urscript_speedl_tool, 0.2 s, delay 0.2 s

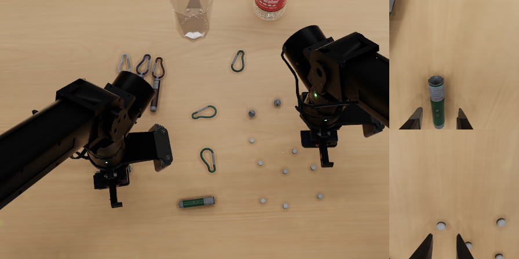R 164 831 298, 1 100 -1, 0 -1 -100, 17. L -183 836 237, -9 100 -2, 16 -1 -99, 27. Camera 864, -5 94 35, 100 5 0

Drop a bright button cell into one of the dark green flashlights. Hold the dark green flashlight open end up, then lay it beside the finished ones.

speedl(in_tool([0.000, 0.000, 0.032, 0.00, 0.00, 0.00]), a=5) # right
rq_move(206) # right
speedl(in_tool([-0.001, 0.003, 0.001, 0.00, 0.00, 0.00]), a=5) # left
rq_move(177) # left
